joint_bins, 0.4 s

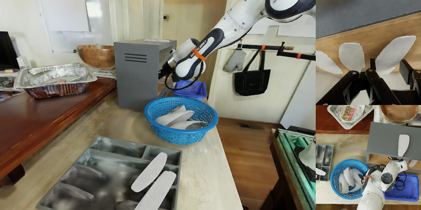R joints -21 41 2 -101 -1 190 0, 785 -259 118, 70 -22 -69, 30 95 0, 39. Camera 403 608 401, 35 -83 -44, -92 -40 4

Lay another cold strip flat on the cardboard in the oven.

128 128 128 128 129 128 127 85
